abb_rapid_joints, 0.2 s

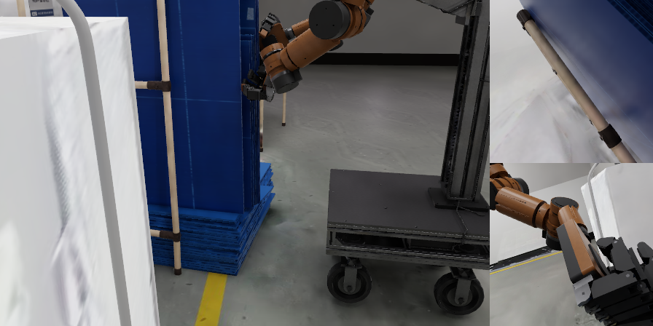R joints 126 -93 19 60 -34 -73 -3, 623 -76 963, 5 100 -8, -51 10 85, 141, tips -88 -47 166, -174 -199 126, -151 -223 122, -37 -91 43, -18 -109 36. L joints -111 -94 -91 37 -82 -53 42, 652 54 838, 100 -5 0, -5 -99 11, 0, tips -103 88 133, -84 93 129, -43 76 100, -37 91 43, -18 109 35. Torso joints 625. Base. Camera 313 1777 1162, 17 -92 -34, -98 -19 0
T_ROB_R: MoveAbsJ [126.4,-92.9,19.4,59.6,-34.4,-72.9,-2.7], vmax, fine, tool0;
T_ROB_R: g_MoveTo 140.9;
T_ROB_R: Set_thumb [-88.3,-46.8,165.9];
T_ROB_R: Set_index [-174.1,-199.1,125.9];
T_ROB_R: Set_middle [-151.0,-223.1,122.0];
T_ROB_R: Set_ring [-37.5,-90.8,43.0];
T_ROB_R: Set_little [-18.5,-108.8,35.5];
T_ROB_L: MoveAbsJ [-110.7,-93.6,-91.3,37.4,-81.9,-52.6,41.9], vmax, fine, tool0;
T_ROB_L: g_MoveTo 0.0;
T_ROB_L: Set_thumb [-102.7,88.0,133.1];
T_ROB_L: Set_index [-83.9,93.0,128.5];
T_ROB_L: Set_middle [-43.0,76.1,99.8];
T_ROB_L: Set_ring [-36.7,90.6,43.2];
T_ROB_L: Set_little [-18.2,109.1,35.5];
Set_torso [624.9];
Set_base [0.0,0.0,0.0];

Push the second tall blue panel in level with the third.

T_ROB_R: g_MoveTo 140.3;
T_ROB_R: Set_thumb [-89.0,-47.4,165.8];
T_ROB_R: Set_index [-174.8,-199.6,125.4];
T_ROB_R: Set_middle [-151.4,-223.4,121.4];
T_ROB_R: Set_ring [-37.9,-91.0,42.3];
T_ROB_L: MoveAbsJ [-111.2,-93.6,-91.5,36.4,-82.0,-52.7,42.5], vmax, fine, tool0;
T_ROB_L: Set_thumb [-102.0,88.0,133.2];
T_ROB_L: Set_index [-84.7,93.7,127.9];
T_ROB_L: Set_middle [-43.4,76.4,99.3];
T_ROB_L: Set_ring [-36.8,90.6,43.2];
T_ROB_L: Set_little [-18.3,109.2,35.4];
